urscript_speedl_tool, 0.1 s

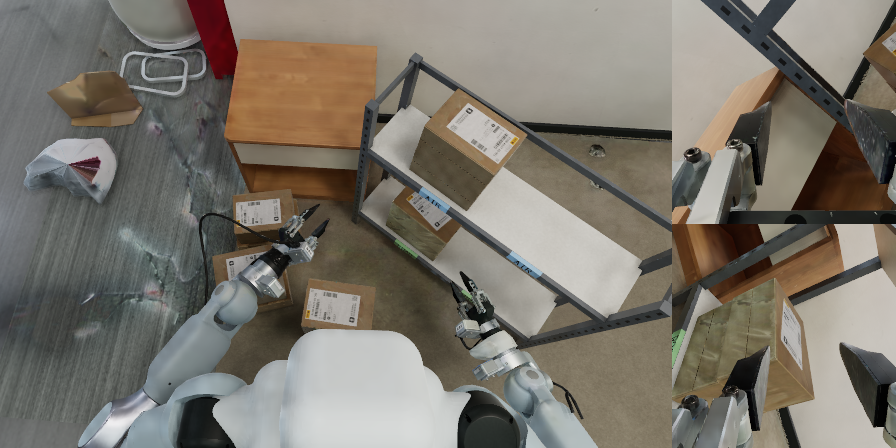R 322 1143 265, -39 16 91, 29 -91 29, 47. L -26 1049 407, 64 11 76, 49 70 -52, 47. Camera 1519, 1 94 34, 100 -1 0

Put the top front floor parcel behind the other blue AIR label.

speedl(in_tool([0.167, -0.017, -0.067, 0.06, 0.45, -0.21]), a=5) # right
rq_move(136) # right
speedl(in_tool([0.003, -0.012, -0.222, 0.40, 0.14, 0.26]), a=5) # left
rq_move(139) # left
